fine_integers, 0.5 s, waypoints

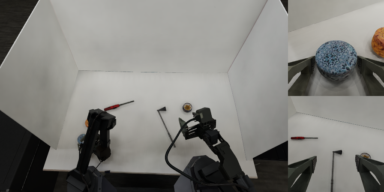R 224 -221 312, 82 27 -50, 28 -96 -6, 69. L 265 354 20, 59 69 -42, 76 -65 -1, 69. Camera -104 -4 1067, 52 -3 -85, -9 -100 -2
22371,-22110,31243,-25434,-3170,-14525,6880,26501,35400,2009,-21129,-9598,-13378,6880

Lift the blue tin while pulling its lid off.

22376,-22117,31250,-25436,-3174,-14530,6880,26722,35334,1620,-21208,-9510,-13388,6880
